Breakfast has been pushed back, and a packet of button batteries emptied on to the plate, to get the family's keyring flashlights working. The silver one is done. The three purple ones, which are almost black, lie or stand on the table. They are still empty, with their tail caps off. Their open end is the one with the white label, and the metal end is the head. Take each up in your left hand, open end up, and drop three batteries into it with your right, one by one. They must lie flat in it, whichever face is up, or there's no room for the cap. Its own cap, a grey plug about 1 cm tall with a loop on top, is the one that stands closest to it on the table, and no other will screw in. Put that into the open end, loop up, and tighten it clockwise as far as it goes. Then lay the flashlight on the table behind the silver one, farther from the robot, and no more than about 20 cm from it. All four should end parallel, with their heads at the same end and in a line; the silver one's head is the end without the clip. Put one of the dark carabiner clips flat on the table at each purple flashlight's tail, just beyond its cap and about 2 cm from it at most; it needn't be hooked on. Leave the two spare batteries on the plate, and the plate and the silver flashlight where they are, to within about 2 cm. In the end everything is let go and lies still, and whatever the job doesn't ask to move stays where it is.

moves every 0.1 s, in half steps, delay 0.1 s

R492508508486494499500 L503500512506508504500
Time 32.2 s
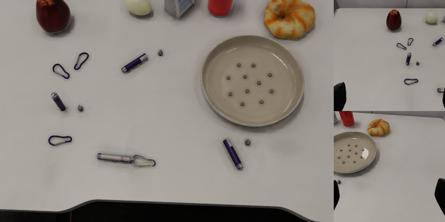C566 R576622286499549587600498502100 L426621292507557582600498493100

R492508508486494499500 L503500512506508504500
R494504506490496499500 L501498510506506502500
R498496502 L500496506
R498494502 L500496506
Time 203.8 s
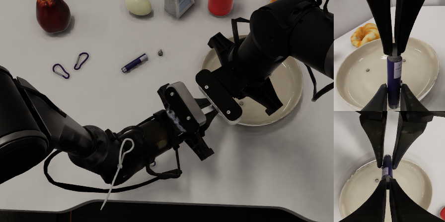C566 R525648330483598511440481578003 L521661330576533556553519417012

R502502496483592511498
R502502496481600513498
R502502496481602513498 L502496500
R500502496481604513498 L502496500
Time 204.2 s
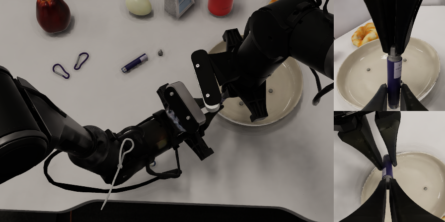C566 R525649329483598511488487598003 L521661330576533556553519418012

R500502496481604513498 L502496500
R500500496483604513498 L502496500
R500500496483602511498
R500498498483602511498
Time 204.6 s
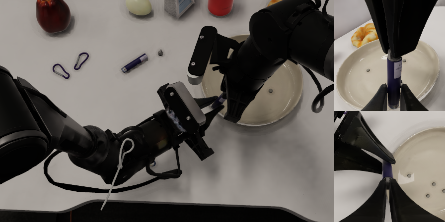C566 R525649328483598510545498589003 L521661330576532556553519417012

R500498498483602513498
R500498498483602513498
R500498498483602511498
R498498500483602511498
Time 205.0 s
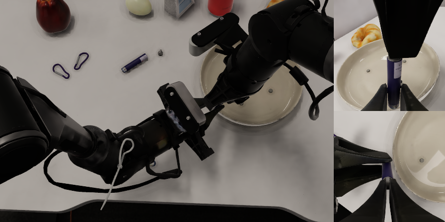C566 R524649328483598510585509551003 L521661330576532556553519417012

R498500500483604513498
R500500500483604513498
R500500502483604511498
R498500502483604511498
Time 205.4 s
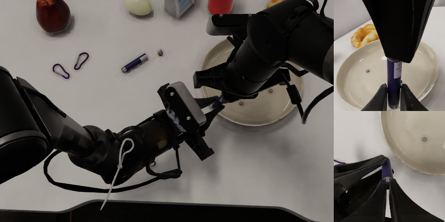C566 R524649327484598510599516505002 L522661330576532556553519417012

R500500500500500500498
R500500500500500500498
R500500500502488498498
hold
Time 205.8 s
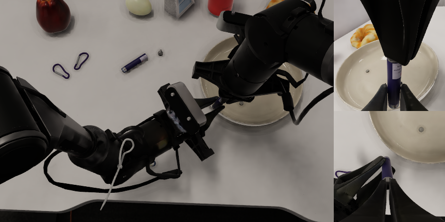C566 R523649327484598510598517486002 L522661330576532556552519417011

hold
R502496500502486498514
R502492500506470496500
R502492500504472496517
R500492500504482498508 L498508500
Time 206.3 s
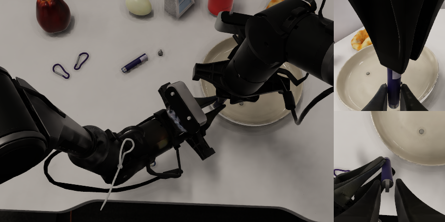C566 R524649327484598510599516495018 L523657330578528557553519418011

R502492500502492500500 L492522498494500506490
R500488500 L488538497491500511490
R500486502 L488538497491500511490
R498486502 L488536497493500510490
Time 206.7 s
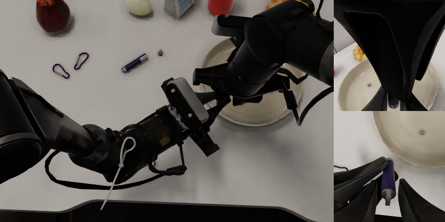C566 R524650327485598509599515498021 L524655331578525556553519418011

R502466500 L490530497494500508490
R506448496 L492522498496498506490
R506440496 L494510500
R506444496 L496504500
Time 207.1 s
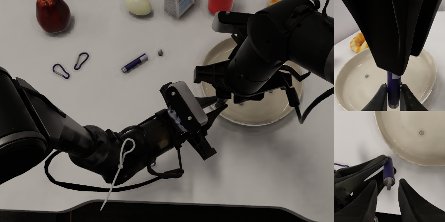C566 R524645326484598510599516499021 L523659330578530555552519417011

R504462500
R504476502
R502486504
R502488504
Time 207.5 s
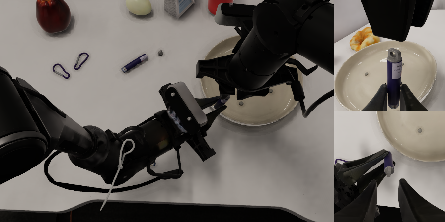C566 R524642326484598510599516500021 L522660330577531556552519417011

R502486504
R502486504
R500488504
R500494504
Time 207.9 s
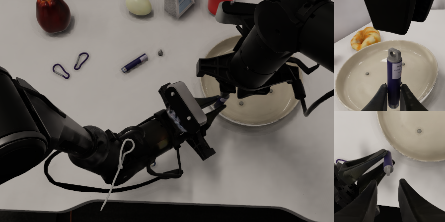C566 R524641326484598510599516499021 L522660330577531556553519417011

hold
hold
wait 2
R515500517 L484500503497504514490
R530500536 L468502504492506530490
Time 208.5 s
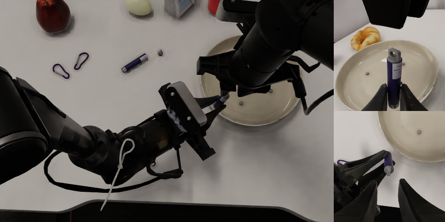C566 R525641327484598511599517499021 L522660330577532556553519417011

R543514554498494496500 L458504502490508539490
R547532558496486492500 L460504498490508539490
R545542554493482490500 L464504496492510534490
R539556546493472488500 L460504496492510538490
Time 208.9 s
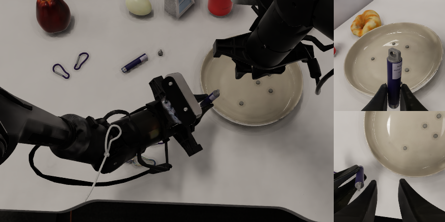C566 R532642336486598511599514503021 L516660331571547552547524415011

R532568540493464486500 L456502498490512541490
R521558525493470488500 L468498500494508530490
R521562525493468488500 L468496504494510532490
R526568529495464486500 L466494506496510536490
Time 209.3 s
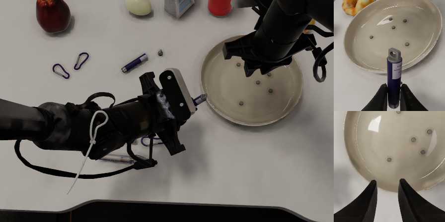C566 R537652342491599504598508520021 L508662330561565545537527411011

R519554525495470490500 L474490505498508530490
R523560527495468488500 L468492506496510532490
R524566533495464488500 L464492506492510534490
R519554527498470492500 L470492506493506526490
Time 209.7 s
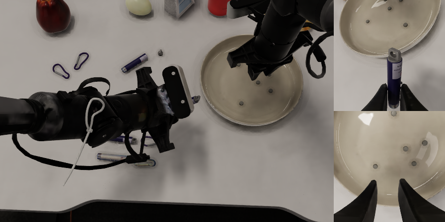C566 R541660345496600500594504535021 L504663330552575540527530409011

R519562527498474492500 L466492506492510530490
R520568529500474494500 L462492504488512533490
R516564527500482496500 L456490504484512539490
R511556521502488498500 L454490503482512543490
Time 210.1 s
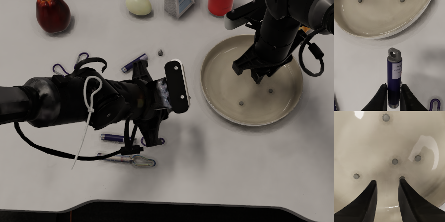C566 R545670349501600496587501550021 L497663331537587532515528405011

R505534514 L452492503482512545490
R501520510 L450496503485514547490
R500512506 L448502501483514549490
R500510504 L448504501481514549490
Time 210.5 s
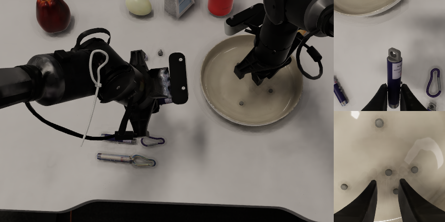C566 R545673350501600497586501552021 L491662331518596522502522402011

R500510504 L446504501479512549490
R500510504 L446506501479512547490
R500510502 L440516501477510547490
R500506502 L436524501477510547490
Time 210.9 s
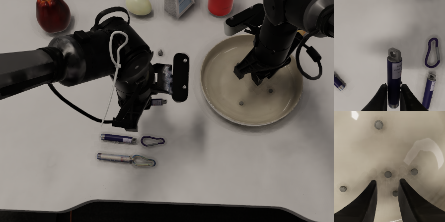C566 R545674350501600498586501552021 L485663332498599512493512401011

L444530501482506537490
L456530500487504525490
L466528502493502514490
L474522503496502508490
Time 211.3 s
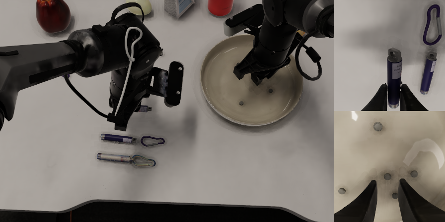C566 R545675351501600498585501552021 L477669332481598502489500401011

L476520501496502508490
L482514501498502506490
L486514503
L486514503
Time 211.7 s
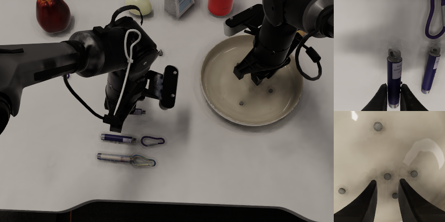C566 R545675351501600498585501552021 L475672332479598501489498401011

L484516501
L484516501
L486512501
L490506501
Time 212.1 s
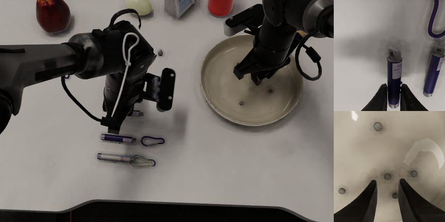C566 R545675351501600498585501552021 L473674332479598501489499401011

L492502500
L492500500
L492500500
L492500500
L494500500
